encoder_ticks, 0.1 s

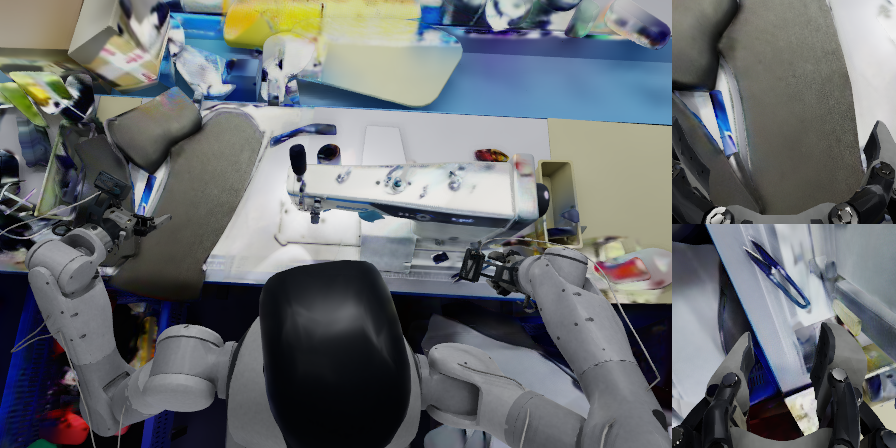R joints -69 62 54 -135 -25 -43 8, 249 -381 139, 24 14 -96, 95 -25 20, 47. L joints 114 -53 -143 -122 11 -33 -77, 353 439 186, 76 -32 -57, -40 -92 -1, 126. Camera 30 -8 1149, 30 1 -96, 6 -100 1
1262,2750,2660,511,1761,1561,2144,47,3350,1443,417,661,2175,1678,1176,126

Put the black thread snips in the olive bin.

1162,2762,2703,497,1699,1541,2077,46,3350,1443,417,661,2175,1678,1176,126
